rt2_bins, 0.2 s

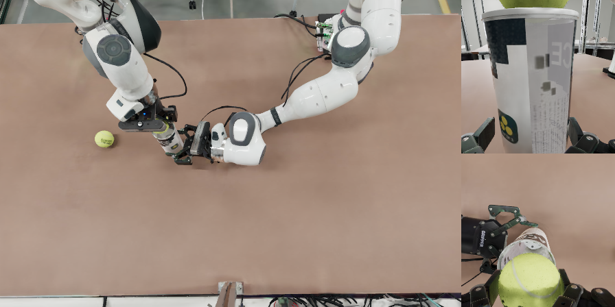R 472 -211 231, 0 -1 -100, 1 -100 1, 68. L 481 -208 94, -21 -96 -19, -98 21 1, 85. Camera 864 34 1031, -34 -2 -94, 1 100 -2

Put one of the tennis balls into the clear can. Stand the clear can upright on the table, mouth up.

0 128 128 128 128 128 128 172 128 128 128 128 128 128 0
